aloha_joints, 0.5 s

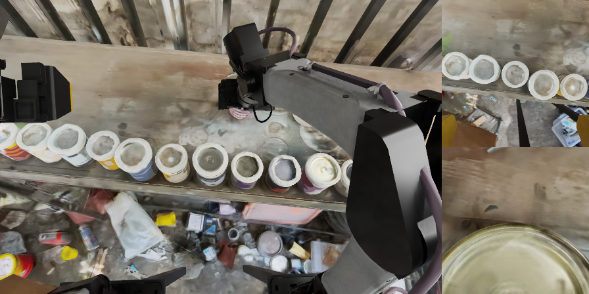R joints 20 110 77 -31 10 19, 436 -79 76, 46 -1 -89, -1 -100 1, 74. L joints 13 77 98 -85 7 11, 273 252 312, 45 -2 -89, 0 -100 2, 94. Camera 78 3 584, 41 -3 -91, -3 -100 2
[0.229, 1.351, 1.706, -1.475, 0.131, 0.198, 1.00, 0.352, 1.928, 1.345, -0.536, 0.177, 0.324, 0.79]

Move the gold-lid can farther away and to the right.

[0.229, 1.351, 1.706, -1.475, 0.131, 0.198, 1.00, 0.232, 2.033, 1.456, -0.533, 0.121, 0.201, 0.64]
